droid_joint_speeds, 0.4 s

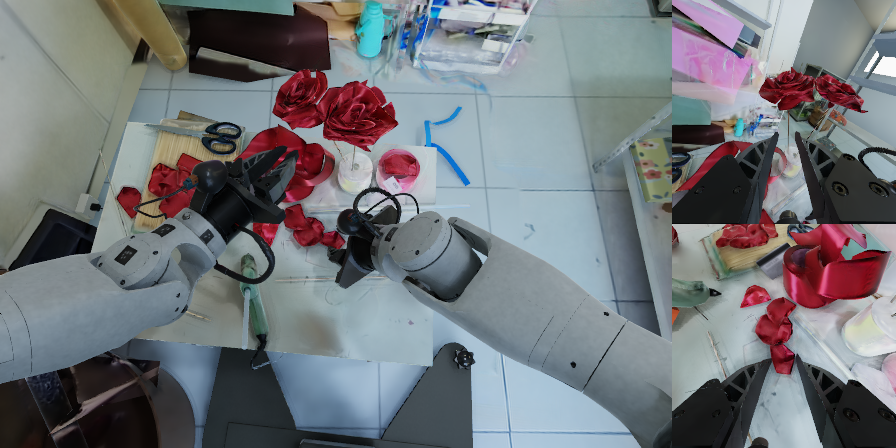R joints -30 -67 -7 -71 59 29 8, 480 58 16, 28 51 -82, 88 -47 0, 38. L joints 16 -37 32 -90 -105 -35 -1, 557 142 172, 84 -50 -21, -42 -84 34, 27. Camera 269 41 734, 32 3 -95, 11 -99 1

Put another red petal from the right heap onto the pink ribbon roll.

[0.03, 0.03, 0.01, -0.06, 0.02, 0.04, 0.00, 0.76, 0.00, 0.00, 0.00, 0.00, 0.00, 0.00, 0.00, 0.66]
